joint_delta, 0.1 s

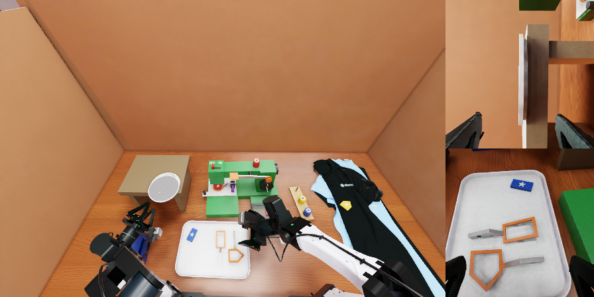R joints 32 79 40 -13 -40 -39, 218 9 136, 8 79 -61, 100 -9 0, 87. L joints 58 82 18 63 79 93, 271 374 210, 93 -37 0, 1 1 -100, 62. Camera -41 52 863, 70 5 -71, 3 -100 -3

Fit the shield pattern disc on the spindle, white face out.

R500500500500500500501 L478507496518463486499
